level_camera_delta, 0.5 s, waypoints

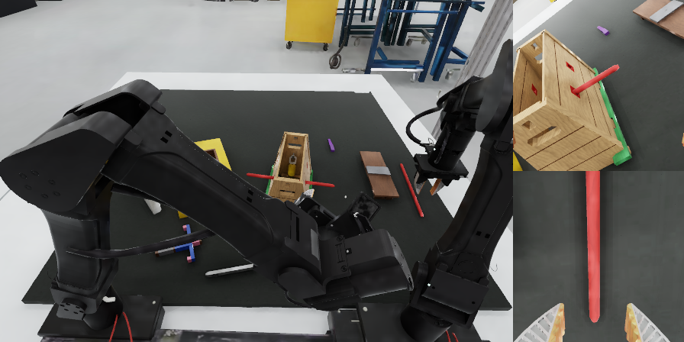R 439 502 515, 0 100 0, 99 0 -14, 31. L 134 385 338, 28 26 92, 79 48 -37, 90. Camera 563, 0 65 76, 100 0 0

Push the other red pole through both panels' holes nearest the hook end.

R499550498499501500501 L500500500500500500501
